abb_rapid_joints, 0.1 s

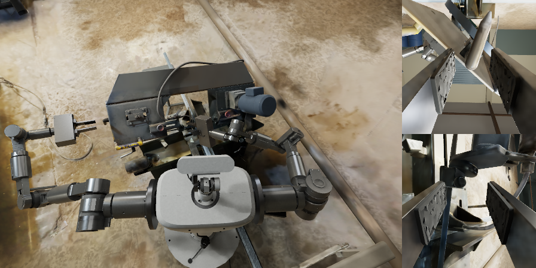R joints 158 -80 -150 -104 43 67 -38, 484 59 753, 53 68 -51, 58 15 80, 38. L joints -94 -30 75 -83 -134 90 -105, 451 558 867, 30 -93 -21, 95 31 -3, 32. Camera -172 23 1875, 48 -2 -88, -4 -100 0
T_ROB_R: MoveAbsJ [157.9,-80.3,-150.5,-103.6,42.8,66.6,-37.9], vmax, fine, tool0;
T_ROB_R: g_MoveTo 37.6;
T_ROB_L: MoveAbsJ [-94.3,-30.4,74.6,-82.5,-133.6,89.8,-105.4], vmax, fine, tool0;
T_ROB_L: g_MoveTo 32.1;

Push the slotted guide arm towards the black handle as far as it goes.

T_ROB_R: MoveAbsJ [157.9,-81.5,-148.5,-98.8,45.6,64.3,-49.3], vmax, fine, tool0;
T_ROB_R: g_MoveTo 36.0;
T_ROB_L: g_MoveTo 30.4;
